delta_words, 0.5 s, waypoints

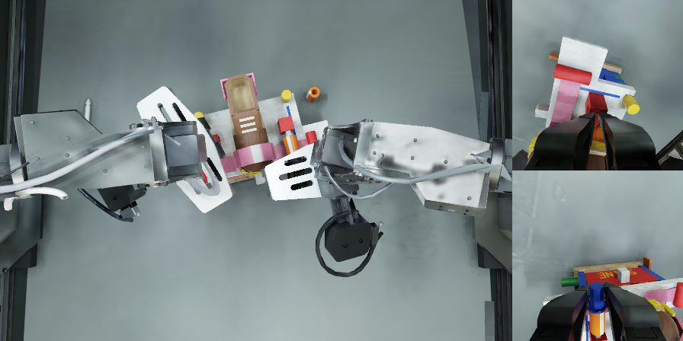R 60 591 38, -21 97 -6, -95 -22 -23, 12. L -69 567 81, 8 98 17, -52 -10 85, 0. Camera 714, -1 100 7, 100 1 0

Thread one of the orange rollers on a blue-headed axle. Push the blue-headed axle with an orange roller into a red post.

R up 1 away 39 tipaway 1 cw 4 tipleft 1 close 12 L left 3 down 22 near 20 tipnear 1 cw 2 tipleft 3
